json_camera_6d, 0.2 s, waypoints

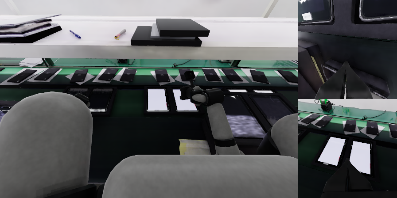R 197 -48 665, -20 -17 97, 97 -16 17, 0. L -470 156 703, -45 63 64, 90 30 33, 0. Base. Camera 638, 1 -69 -72
{"right": {"position": [0.197, -0.048, 0.665], "rotation": [-0.131, -0.972, -0.194, 0.972, -0.164, 0.169], "gripper": 0.000}, "left": {"position": [-0.470, 0.156, 0.703], "rotation": [-0.012, -0.718, 0.695, 0.895, 0.302, 0.327], "gripper": 0.000}, "base": [0.000, 0.000, 0.000]}

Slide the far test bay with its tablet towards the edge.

{"right": {"position": [0.197, -0.048, 0.665], "rotation": [-0.132, -0.971, -0.199, 0.973, -0.165, 0.160], "gripper": 0.000}, "left": {"position": [-0.470, 0.155, 0.703], "rotation": [-0.012, -0.718, 0.696, 0.895, 0.302, 0.327], "gripper": 0.000}, "base": [-0.020, 0.000, 0.000]}
